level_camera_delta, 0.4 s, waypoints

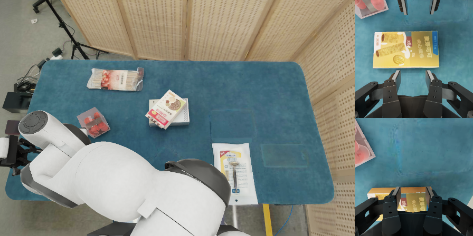R -416 769 148, -16 98 -6, 20 -3 -98, 42. L -553 765 131, 35 93 8, 19 1 -98, 43. Camera 847, 0 93 37, 100 0 0

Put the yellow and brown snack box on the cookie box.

R495519514503500499499 L491520500499500500499
